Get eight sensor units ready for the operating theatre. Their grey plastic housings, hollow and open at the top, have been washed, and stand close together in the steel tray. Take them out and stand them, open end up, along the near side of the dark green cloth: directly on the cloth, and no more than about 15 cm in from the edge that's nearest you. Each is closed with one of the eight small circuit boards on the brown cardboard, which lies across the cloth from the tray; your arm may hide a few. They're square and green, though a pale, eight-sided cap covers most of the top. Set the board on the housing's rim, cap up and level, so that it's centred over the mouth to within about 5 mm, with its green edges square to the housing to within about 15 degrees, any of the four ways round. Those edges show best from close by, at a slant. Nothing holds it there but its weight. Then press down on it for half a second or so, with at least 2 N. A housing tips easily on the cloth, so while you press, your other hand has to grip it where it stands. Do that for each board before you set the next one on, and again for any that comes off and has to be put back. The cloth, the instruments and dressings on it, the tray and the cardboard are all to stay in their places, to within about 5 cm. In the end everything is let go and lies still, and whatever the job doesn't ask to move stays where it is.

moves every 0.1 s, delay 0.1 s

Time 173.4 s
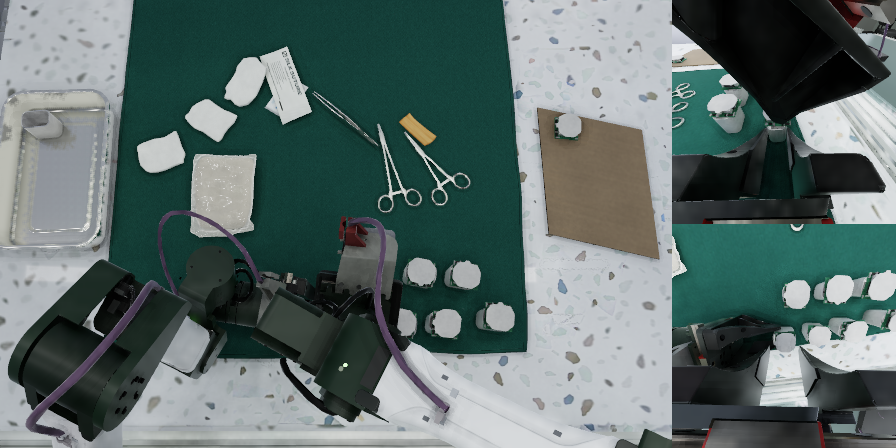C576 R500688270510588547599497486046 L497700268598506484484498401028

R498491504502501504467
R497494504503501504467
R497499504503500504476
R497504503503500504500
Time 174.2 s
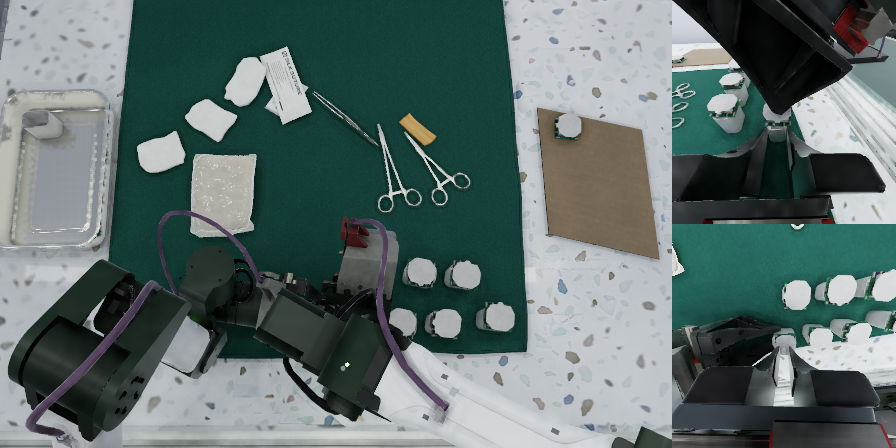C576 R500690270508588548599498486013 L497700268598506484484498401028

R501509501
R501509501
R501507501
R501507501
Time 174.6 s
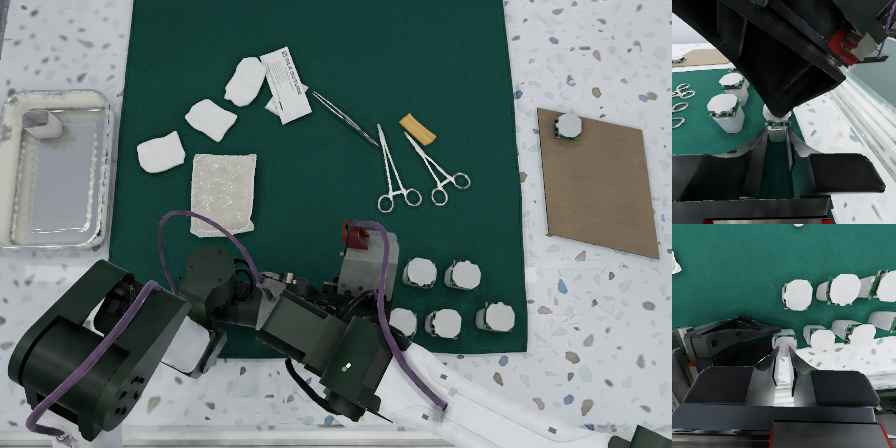C576 R500692270508587548599499486013 L497700268598506484484498401028

R501507501
R501507501
R501506501
R501507501
R501506501
R501506501
R501506501
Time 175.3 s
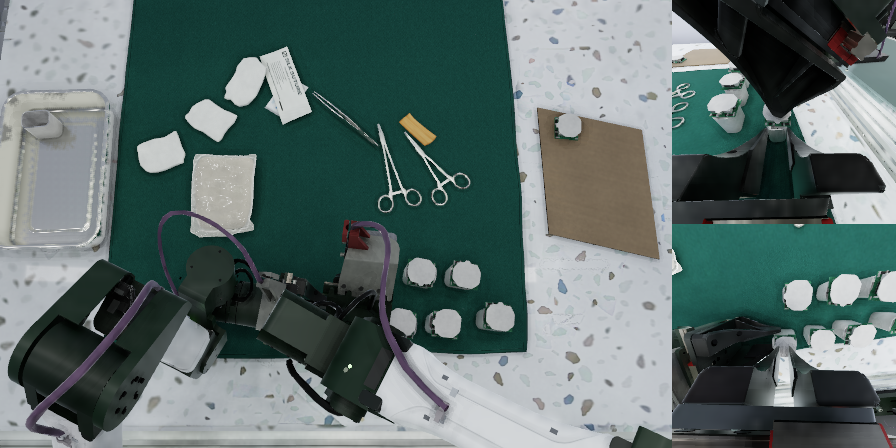C576 R500692270507587548599499486013 L497700268598506484484498401028

R501506501
R501506501
R501506501
R501507501
R501506501
R501506501
R501506500
R501497501
R501488501
R503472500501501502500 L500500500500500500537
R506456499502500502500 L500500500500500500537
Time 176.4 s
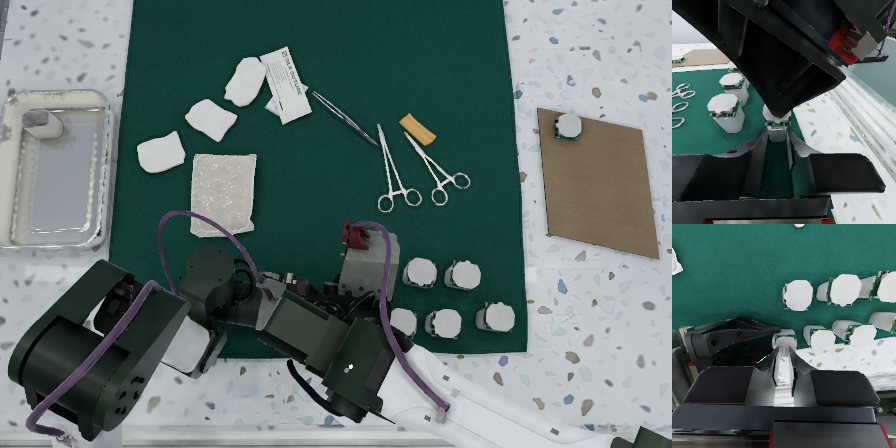C576 R500692270508587548599499486013 L497700268598506484484498401030

R523447496503499504500 L499494501503500500531
R539443493503498504500 L498487503506501500500
R559460505502497501504 L493482504508501502500
R570482517500496497500 L489479505509500504500
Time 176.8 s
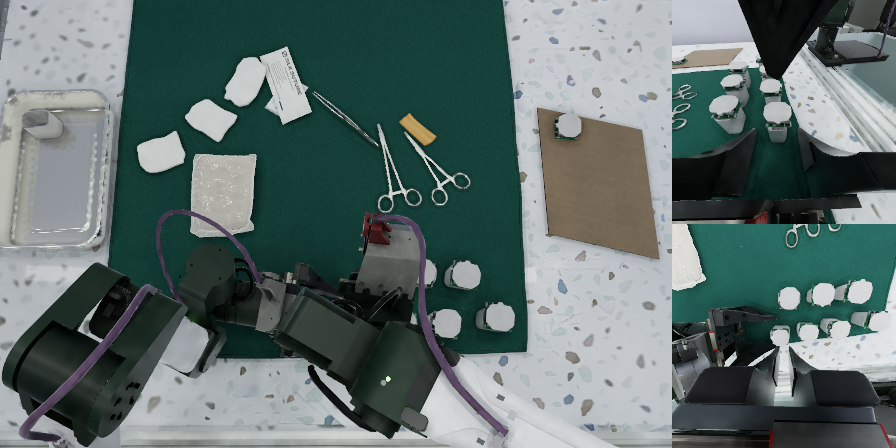C576 R506678270503586551599505487013 L497699269598507484484501401064

R569507538498495494510 L482483503506500509500
R559518552497493494507 L478490499502501513500
R549517562498491498512 L476496498497501517500
R544513567500490500507 L475501496494500520500
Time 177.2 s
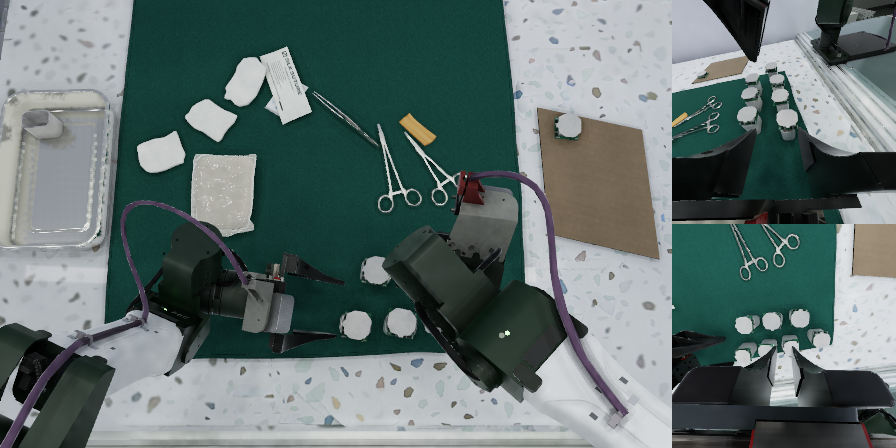C576 R531677282510586549598499483023 L494689273598513486484512402064

R543514568500490501512 L474503493492500524500
R543515568500490501507 L473501492492500526500
R541511570501490502512 L468495495494500529500
R539505575503490503507 L462492498496500532500
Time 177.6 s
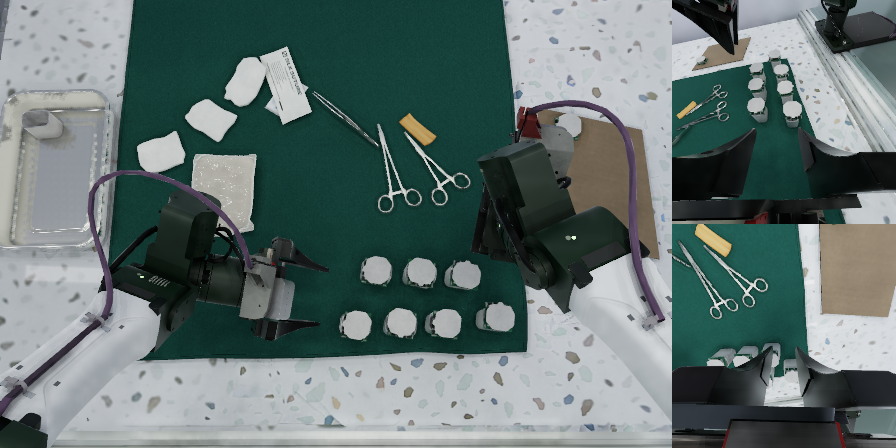C576 R550684300512589545598496483037 L488684276594530487484510402064

R539502578505490503512 L446494509498498533500
R541503577505490503507 L432496518500497533500
R542509574504491503509 L420503527500495529496
R541513571504492503505 L417510530500495526500
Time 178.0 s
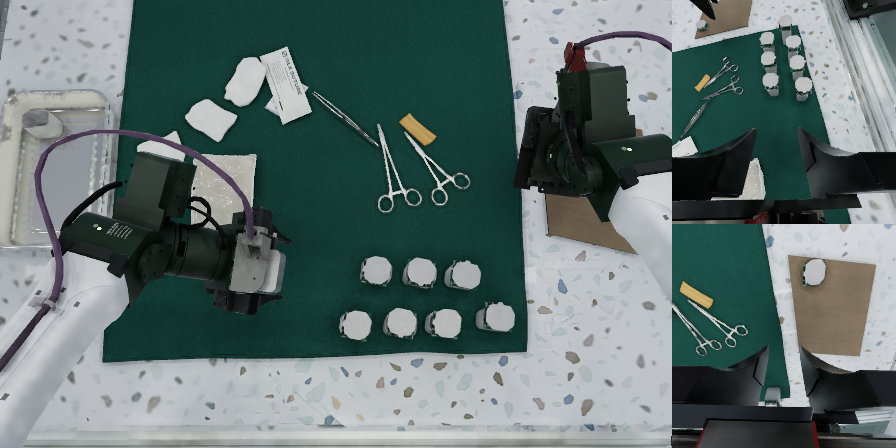C576 R566687322510589545599497485049 L475678286583555496487512401063

R534518562504494503505 L418518531498496524494
R527520552504494503500 L421519532498496522500
R517516538504495503500 L423514535499496521500
R510511531504496502500 L424511538501496520500
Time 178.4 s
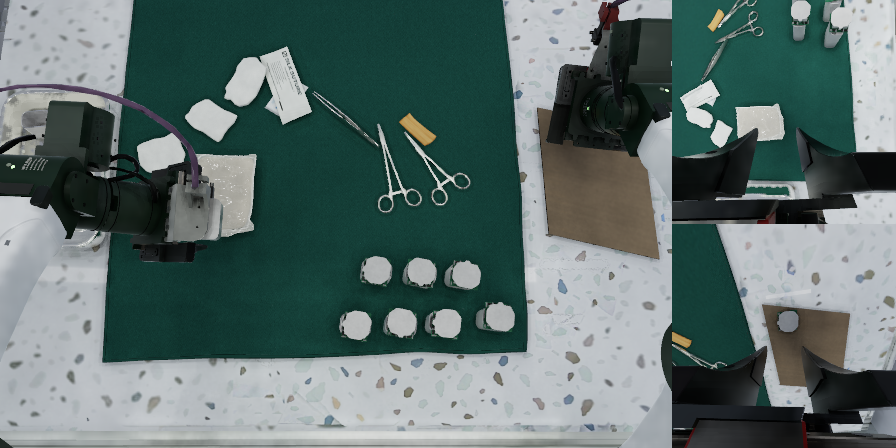C576 R579696338508589544599497487054 L450679301569572507495515401058

R503502522505497502500 L424510539501495519495
R499496518505497502500 L425511540500494519495
R497494514505497502500 L425512540499493519495
R497493513505498502500 L425512541499493519500
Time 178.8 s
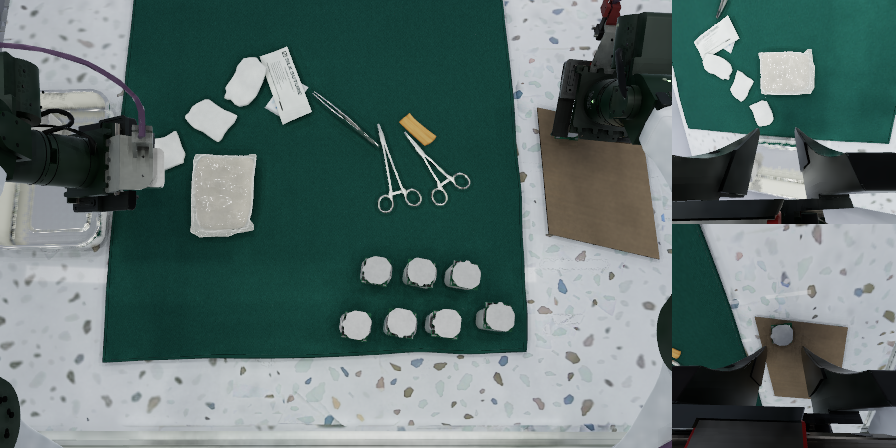C576 R582699341507589544599498489054 L426679317554582518501521402053

R497494512505498502500 L425514541499492518500
R497494512505498502500 L425515541499492518500
R498495511504499502500 L430524537497493515500
R499496509503499501500 L436531533496495512500
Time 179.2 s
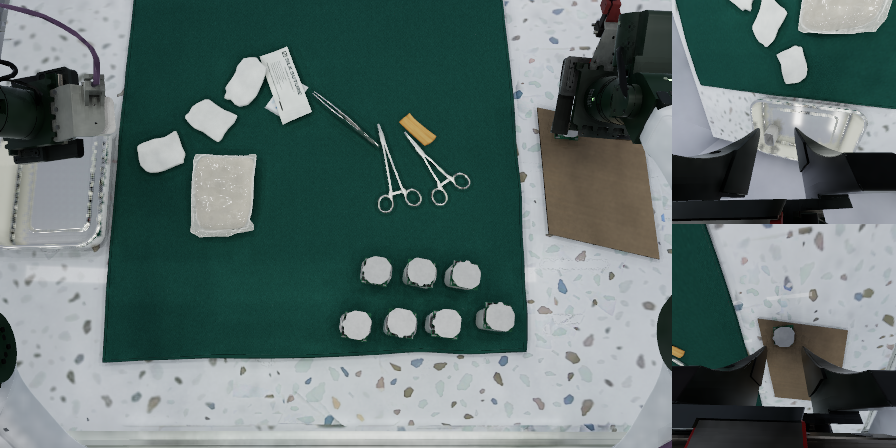C576 R581698343506588546599499490054 L402679335536589529507528404052

R499499505 L452536521494497507500
L464537511493499504500
R500503498 L479530500492501501500
R500502498 L488522497494501500500
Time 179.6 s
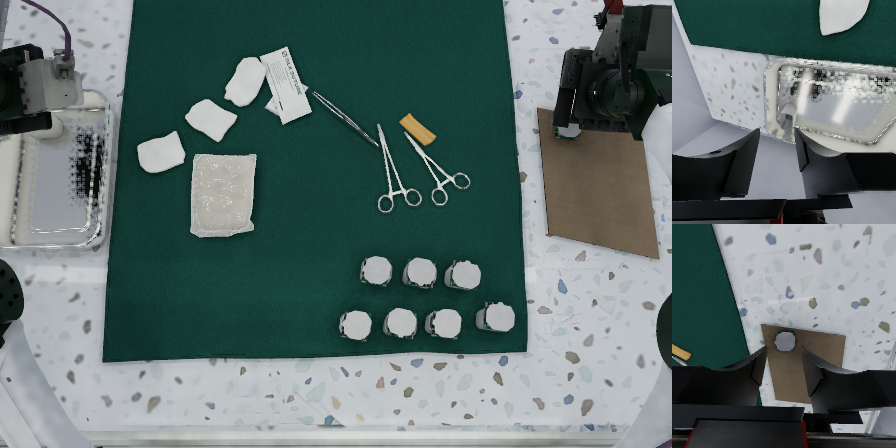C576 R581697345505587549600500490054 L385687345526591531510530405052

R500502498 L496516493494502499500
R500501498 L500513491494501499500
R500501498 L501512492495501499500
R500502498 L501513493495501499500
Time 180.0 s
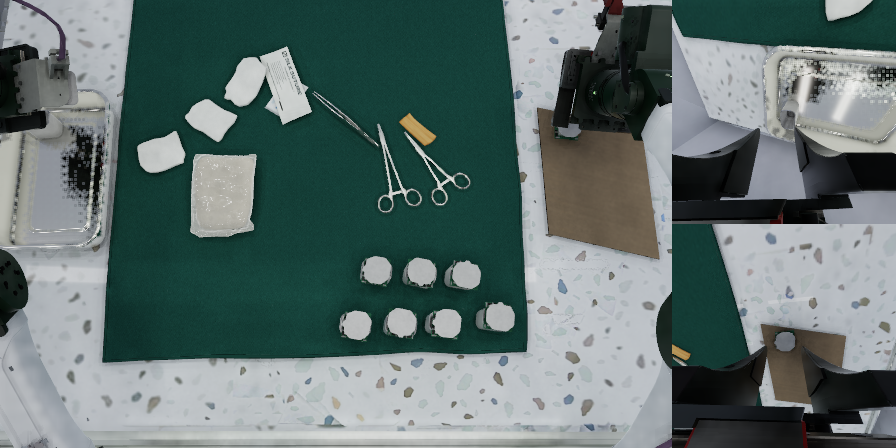C576 R581697345505587549600500490054 L383688346526592530509529405052

R499502498 L501514493495501499500
R500501498 L501514493495501499500
R499502498 L501513494495501499500
R499501498 L500510495497500499500
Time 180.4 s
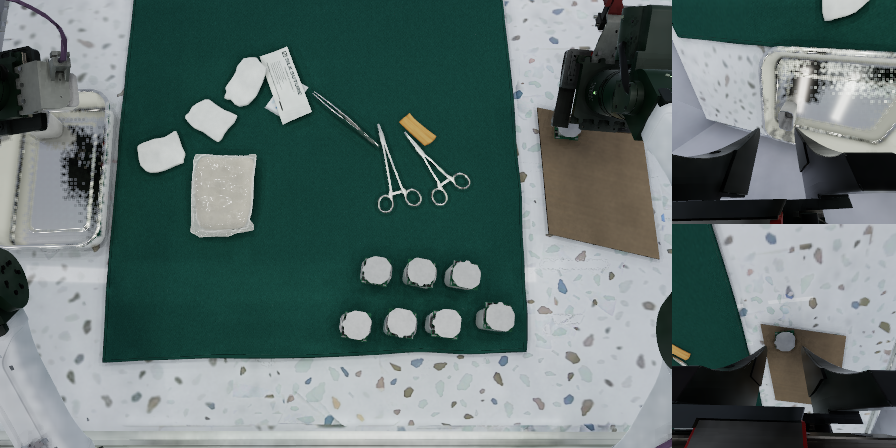C576 R581697345505587549600500490054 L384690345527592528509527404052

R499501498 L499504497
R499501498
R499502498 L499496500
R500501498 L500496501
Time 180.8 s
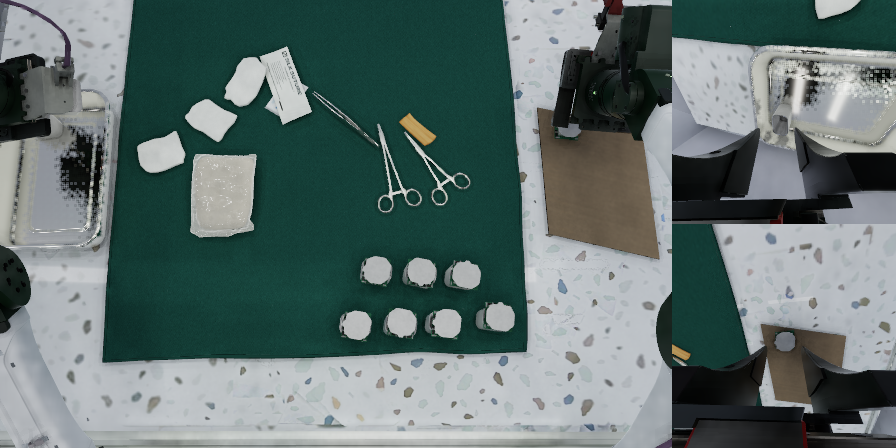C576 R581697345505587549600500490054 L384693344528593525509524403052

R500501498 L501496501
R500501499 L501496501
L501495501
L500492502
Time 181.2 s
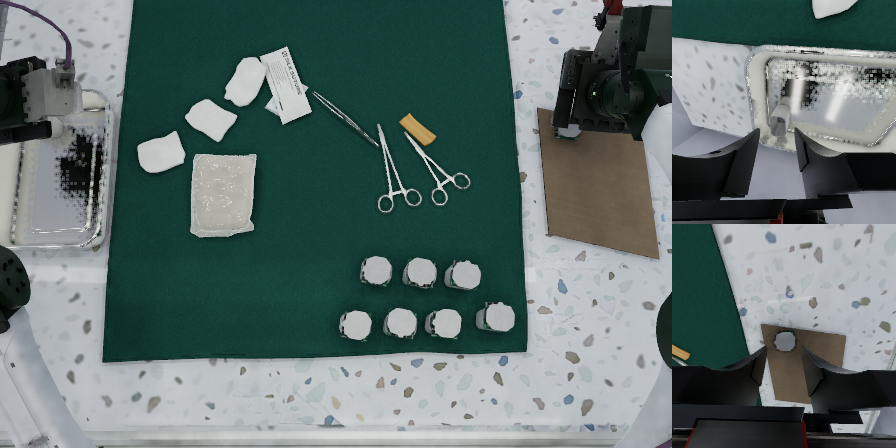C576 R581697345505587549600500490054 L384694343528593524509522403052

L500492502
L500492502
L500492502
L500494502
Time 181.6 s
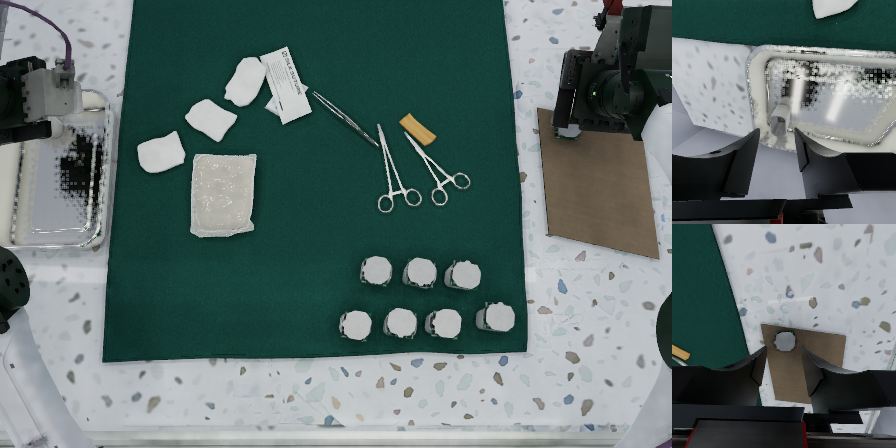C576 R581697345505587549600500490054 L384693343528593525509523403052

L500496501
hold
hold
hold
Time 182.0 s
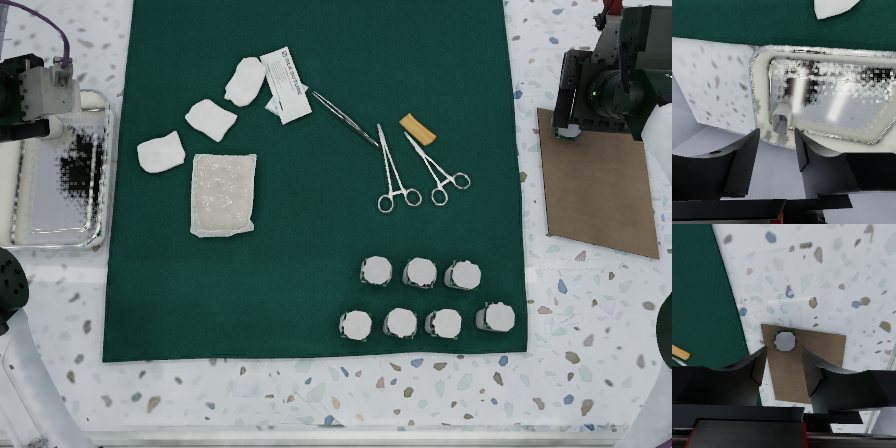C576 R581697345505587548600500490054 L384692343527593525509524403052

R500507501 L498506505501498501492
R501515502501499500500 L496512508503495501492
R501521501 L497521505501495501494
R501524500 L499529500498496500500
R501516503 L498520502
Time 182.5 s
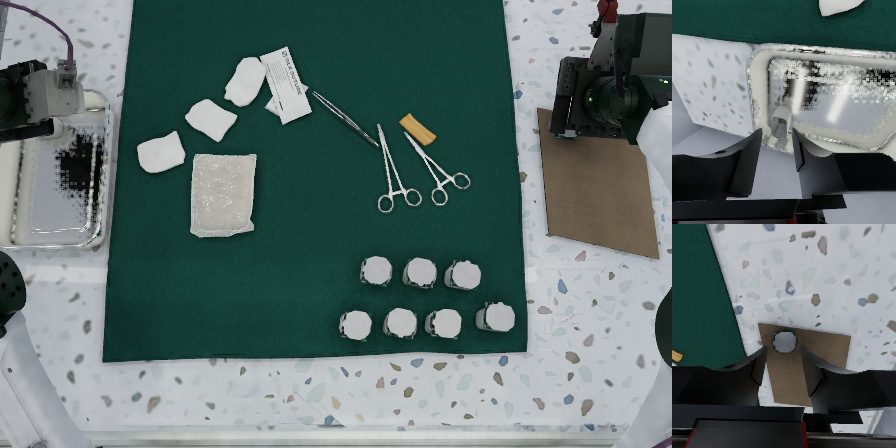C576 R581701343505588547600500491054 L383695344527593526511524404044

R501506506 L499513502
R502499508504500500500 L499509501
R501499507 L500509499
R502500505 L500509497
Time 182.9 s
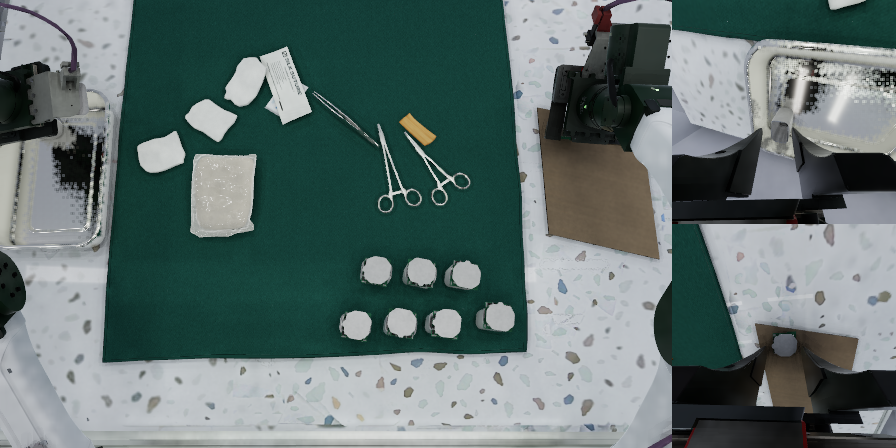C576 R581704343504588547600500491054 L383697345526592528512526404044

R502500505 L501509497
R502499504 L501509497
R501500503 L501506498
R501500501500500500470 L501505499499500500471
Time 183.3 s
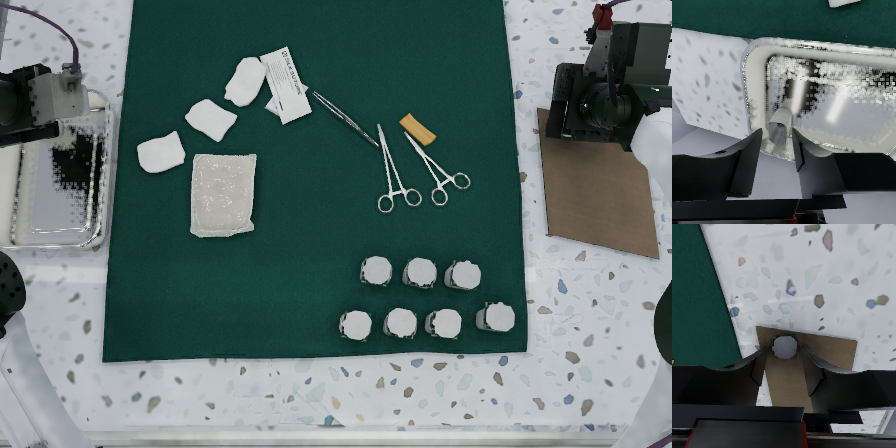C576 R581704344504587548600500491054 L383698344526593527513524404044

R500501500500500500470 L501504500500500500471
R500501499499500500478 L500503500500500500479
R500500500500500500492 L500503499500500500485
R500500500500500500492 L500503499499500500485
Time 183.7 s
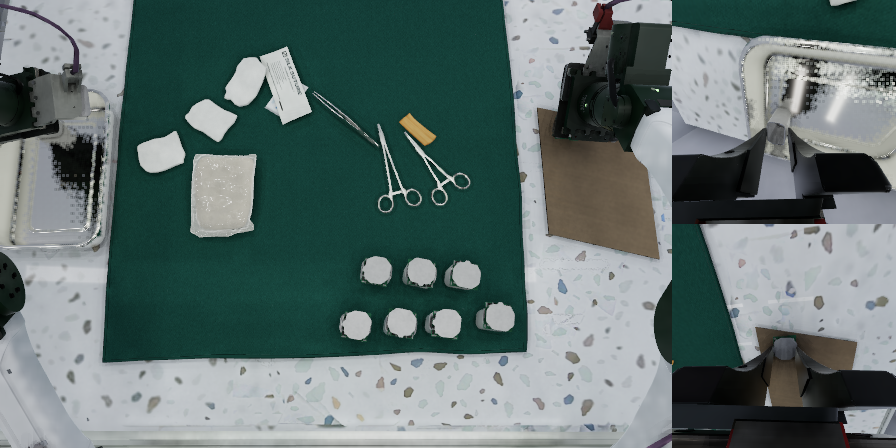C576 R581704345504587549600500491034 L383699344526593527513524404031

R500500499499500500492 L500503499499501500485
R500493500 L500493500501501500490
R500486500500500500490 L500483501503500501490
R500477500 L500470500505500501490
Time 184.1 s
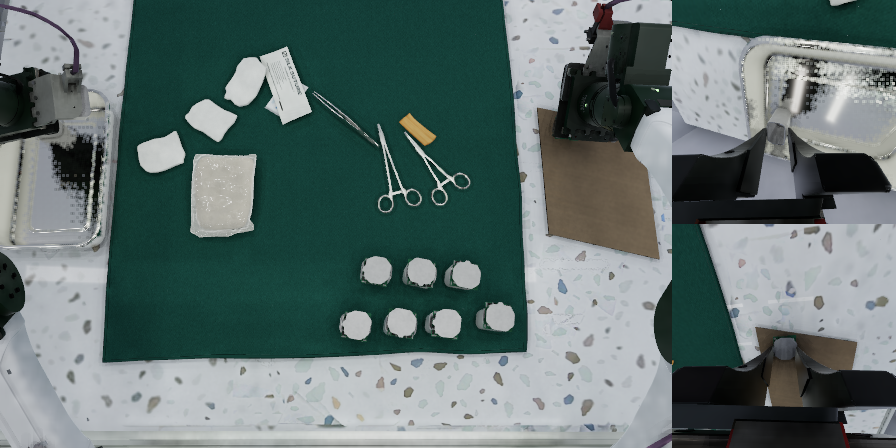C576 R581704344504587548600500491034 L383699344526593527513525404031

R500469501 L501457500507500502490
R500467502 L500449501509500502490
R500468503 L501446502509500503490
R500473502 L501458500507500502490
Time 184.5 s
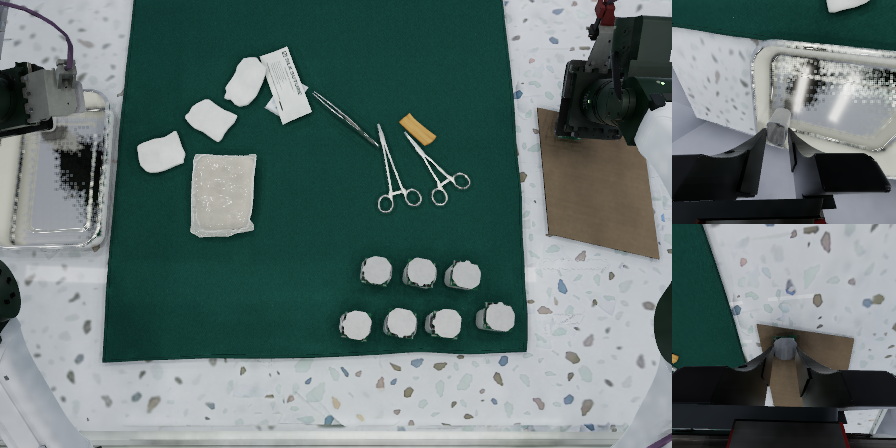C576 R581702344504588546600500491034 L383692344524592531513529405031

R500475502 L502472498504500501490
R501475504503500500490 L501483497
R501474505504500500490 L501488497
R500475506505500500490 L502489497
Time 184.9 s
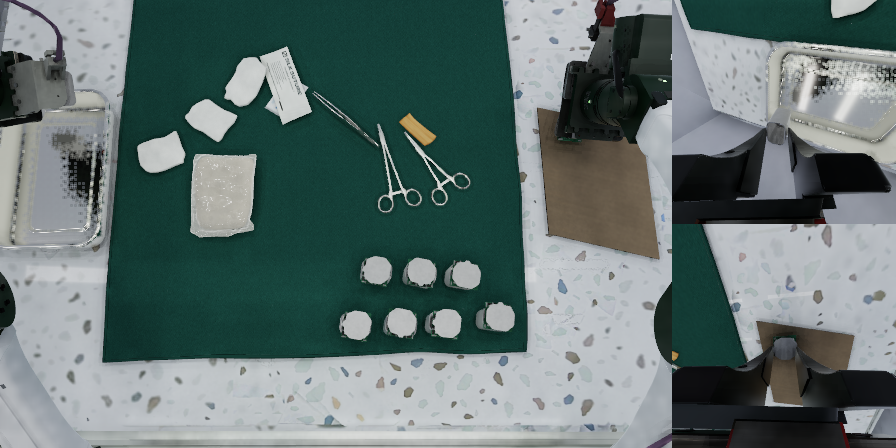C576 R581702343504589545600500491034 L382685345523591535512533406031

R500477505504500499490 L502489497
R500477505504500499490 L502489497
R500479505504500499490 L501488498
R499484504504500500490 L501487498
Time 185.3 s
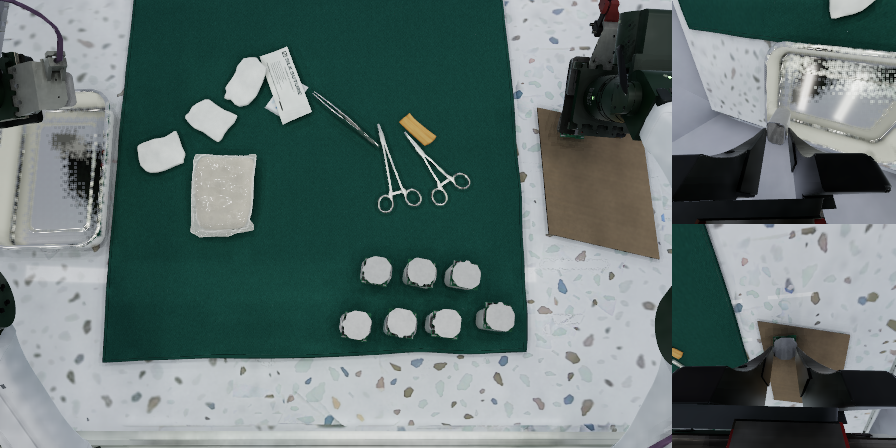C576 R581699344504589546600500491034 L383686344523591535512533406031

R499493501 L501489499
L500492501
R499507499 L500496501
R499507499
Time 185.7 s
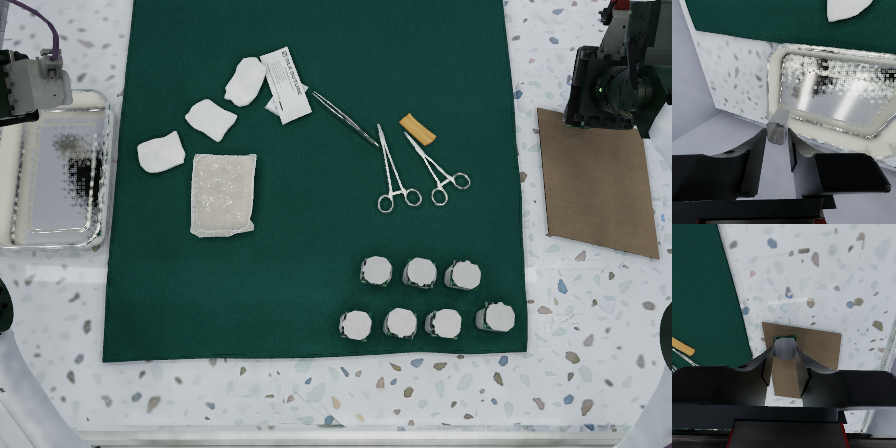C576 R581694345504587549600500491034 L383683344523591535512533407031

R499507499 L500500502
R499507499 L500500502
R500507499 L500500502
R500507499 L500500502
R500507499 L500500502
R499506499 L500500502
R500506499 L500500502
R500506499
R500506499 L500503501
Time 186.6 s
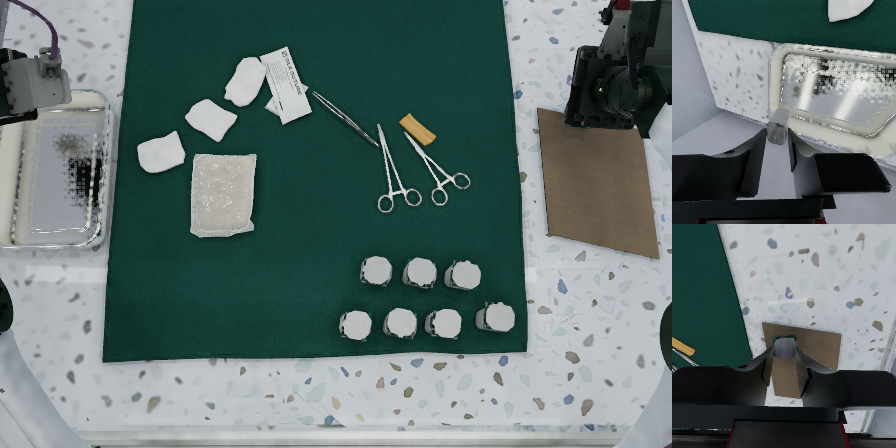C576 R581694345504587549600500491034 L383682344522591536512534407031

R500506499 L500503500
R500505499 L500504500
R500504499 L500504500
R500502499 L501504500
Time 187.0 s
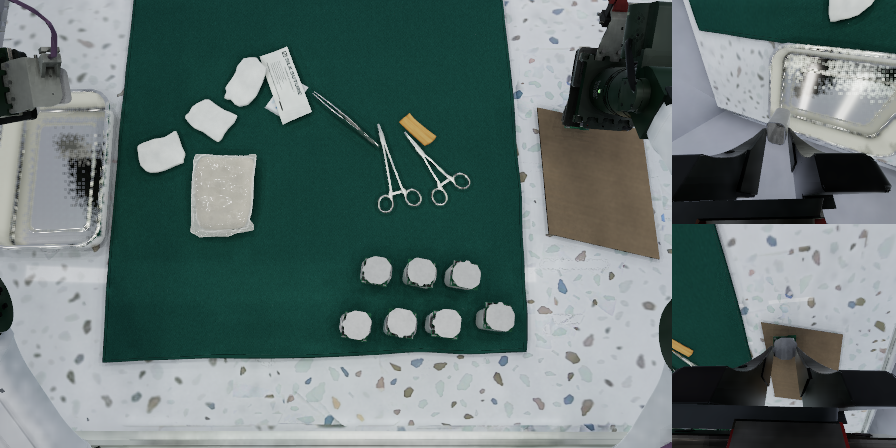C576 R581695345504587549600500491034 L383682344522590536512534407031

L501503500
L501503500
L500503500
L500503500
L503497499501500500490
L507490498503501500490
L517484492503501500490
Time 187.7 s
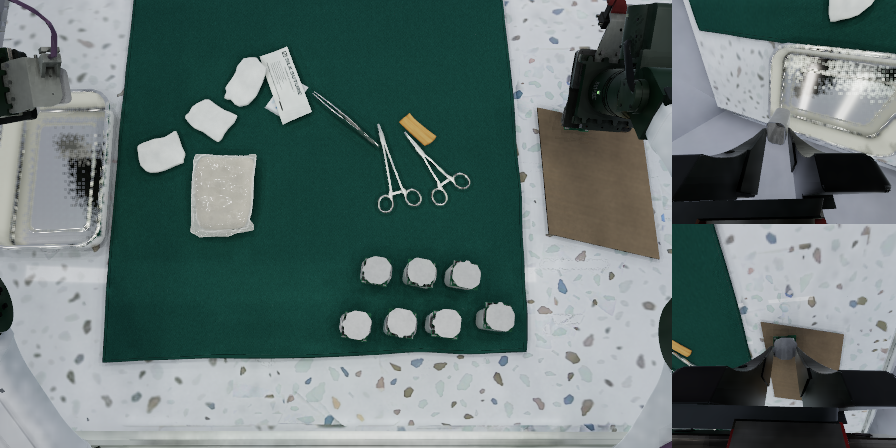C576 R581695345504587548600500491034 L383682344522591536512534407031

L526477486504501501490
L545468479506503501490
L561464475507504501490
L571470470505505501490
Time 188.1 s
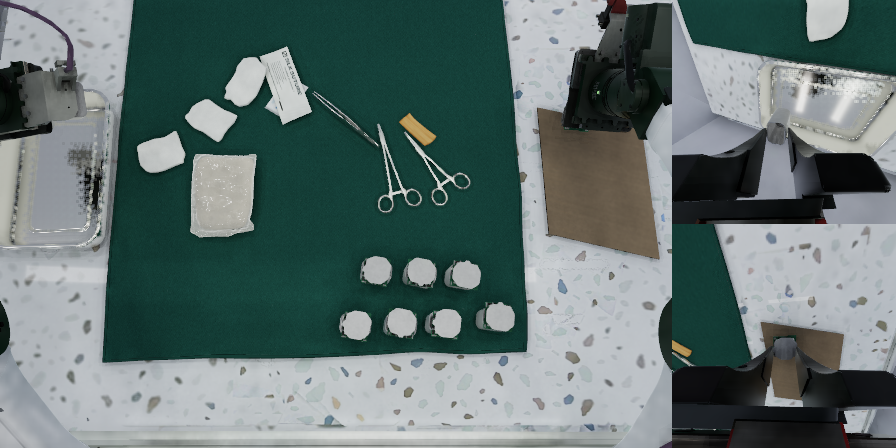C576 R581695345504587548600500491034 L391681337525591534512532406031

L574479468503505501490
L573491466501504501490
L571500463499503501490
L570504463498502501490
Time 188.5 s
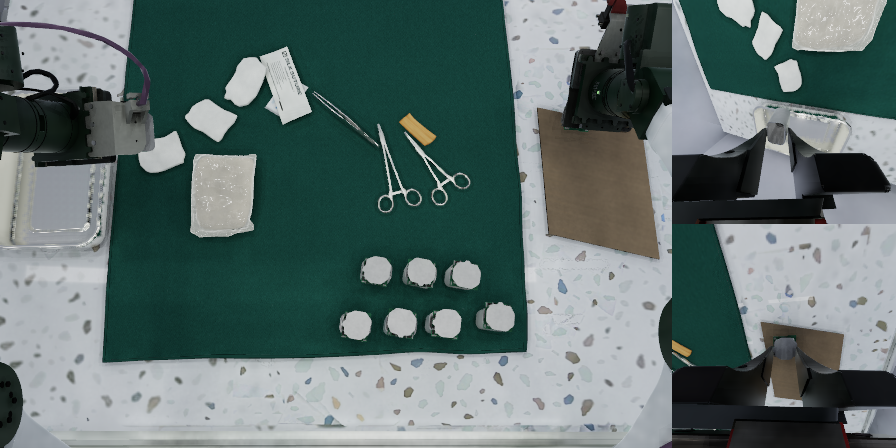C576 R581695345504587548600500491034 L417675327529590532503532405031

L570505464499501501490
L570507464499501502490
L570510463499501502490
L568512464499500502490
